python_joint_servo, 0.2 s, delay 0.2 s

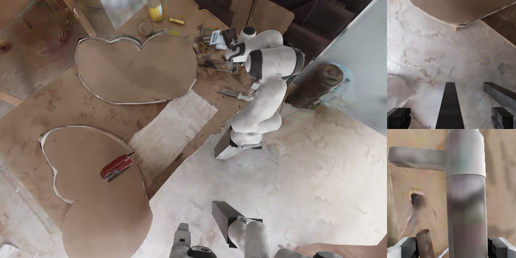R joints -83 15 -2 -136 -2 152 105, 45 -818 122, -2 -3 -100, -60 80 -1, 64. L joints 0 -38 0 -158 -1 120 45, 331 302 305, -1 -1 -100, 0 -100 1, 78. Camera 304 2 1289, 2 -25 -97, -100 -7 0
right.servo_j([-1.447, 0.255, -0.028, -2.367, -0.043, 2.651, 1.836])
right.gripper.move(0.064)
left.servo_j([0.004, -0.655, -0.005, -2.755, -0.016, 2.087, 0.788])
left.gripper.move(0.078)

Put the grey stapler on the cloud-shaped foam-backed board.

right.servo_j([-1.062, 0.480, -0.010, -1.987, -0.062, 2.475, 1.915])
right.gripper.move(0.023)
